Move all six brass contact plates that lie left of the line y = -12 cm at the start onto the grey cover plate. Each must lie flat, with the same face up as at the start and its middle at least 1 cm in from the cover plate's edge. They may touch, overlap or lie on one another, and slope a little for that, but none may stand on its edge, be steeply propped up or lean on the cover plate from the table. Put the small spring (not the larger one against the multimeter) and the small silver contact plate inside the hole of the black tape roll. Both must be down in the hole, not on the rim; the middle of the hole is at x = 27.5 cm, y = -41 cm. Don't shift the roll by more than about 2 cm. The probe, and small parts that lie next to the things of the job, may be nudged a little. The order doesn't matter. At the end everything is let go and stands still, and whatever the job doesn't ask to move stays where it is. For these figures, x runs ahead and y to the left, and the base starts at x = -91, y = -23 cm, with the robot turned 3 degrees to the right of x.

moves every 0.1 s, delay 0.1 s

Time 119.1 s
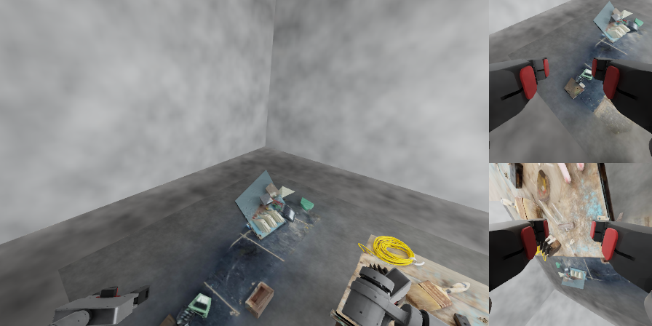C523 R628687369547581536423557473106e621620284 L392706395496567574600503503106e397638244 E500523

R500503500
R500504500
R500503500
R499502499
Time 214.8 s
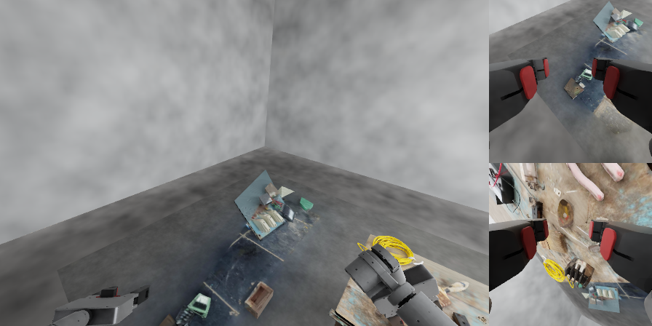C523 R655689367557580519418558500106e612622284 L392706395496567574600503503106e397638244 E500523

R491501499499491500500
R493501500500490500500
R491500501500486500500
R490502499499484500500
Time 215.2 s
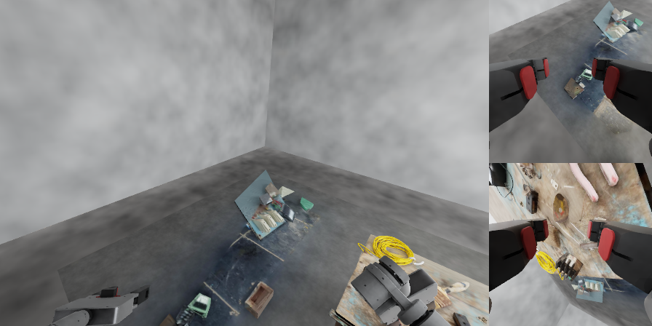C523 R650690367552580529420558484106e616627276 L392706395496567574600503503106e397638244 E500523

R490502500500484500500
R490501500500485500500
R490501500500485500500
R489501500500484500500
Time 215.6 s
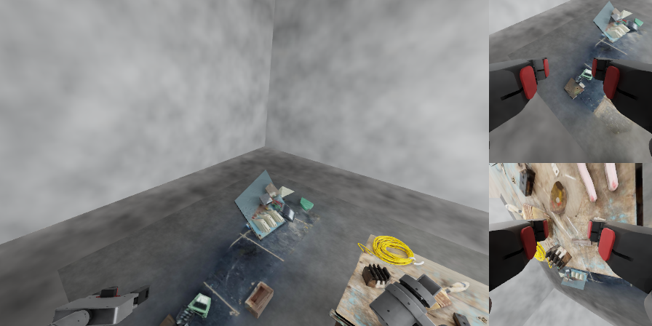C523 R646690368543580541426558465106e623629266 L392706395496567574600503503106e397638244 E500523

R489501499500484500500
R489501499500484500500
R489501498499485500500
R494501498499491500500
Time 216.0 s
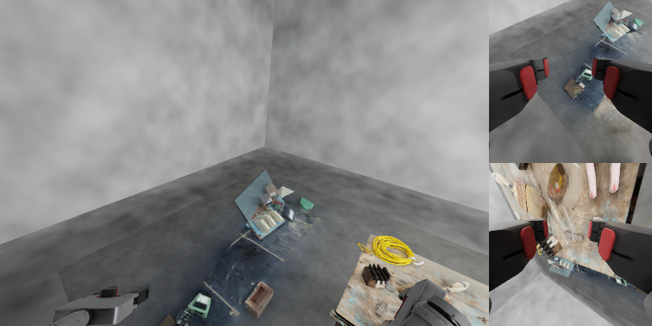C523 R641690368534580549436558450106e630630257 L392706395496567574600503503106e397638244 E500523

R495501498500492500500
R492500498500489500500
R493501498500490500500
R494501497500494500500
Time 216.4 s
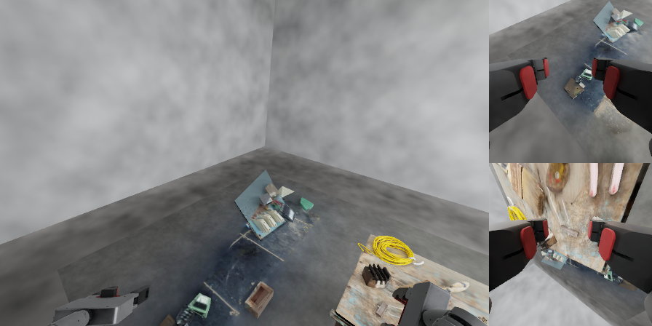C523 R638690367525580554445558440106e636629251 L392706395496567574600503503106e397638244 E500523

R494501496500497500500
R494500496500497500500
R495500496
R496501497500498500500
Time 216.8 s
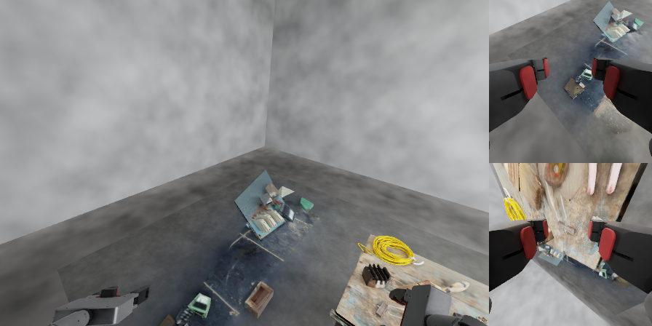C523 R636689366523580555447558438106e638628248 L392706395496567574600503503106e397638244 E500523

R496501497500497501500
R496500497
R496500497499499500500e496503498
R497501497499498500500e495503497
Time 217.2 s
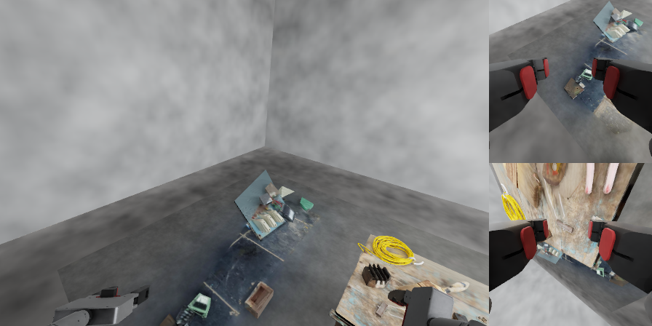C523 R634690365521580556449558436106e639628246 L392706395496567574600503503106e397638244 E500523

R497501498
R496500498500499500500
R496500498500498500500
R497501497
